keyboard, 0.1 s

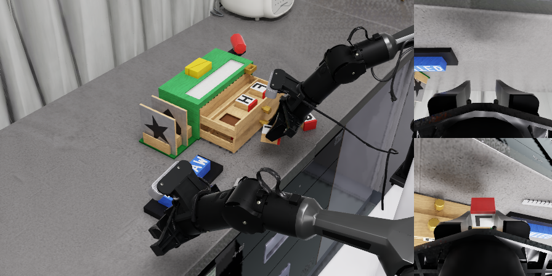R 150 728 924, -54 83 10, -21 -2 -98, 33. L -75 689 611, -61 67 43, -57 0 -82, 40. Camera 806, 0 63 78, 100 0 0

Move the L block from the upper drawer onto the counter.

R> f3 x33
